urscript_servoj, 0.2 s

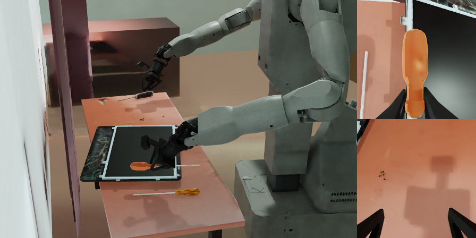R joints -27 -60 48 79 -71 -34 22, 627 -376 102, 46 52 -72, 37 -85 -38, 74. L joints 14 60 -35 -86 86 32 -3, 607 406 88, 58 -33 -75, -5 -93 37, 20. Torso joints -485. Base. Camera 607 1826 877, -6 -92 -39, -100 6 0
servoj([-0.4796, -1.0527, 0.8359, 1.3743, -1.2424, -0.5999, 0.3835]) # right
rq_move(46) # right
servoj([0.2357, 1.0524, -0.6042, -1.5054, 1.5029, 0.5635, -0.0502]) # left
rq_move(198) # left
set_torso([-0.485])
set_base([0.000, 0.000, 0.0000])

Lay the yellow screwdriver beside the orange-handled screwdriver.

servoj([-0.4921, -1.0703, 0.8511, 1.3621, -1.1818, -0.5821, 0.4056]) # right
rq_move(44) # right
servoj([0.2399, 1.0644, -0.6133, -1.4952, 1.4588, 0.5511, -0.0484]) # left
rq_move(255) # left
set_base([0.000, 0.000, -0.0002])
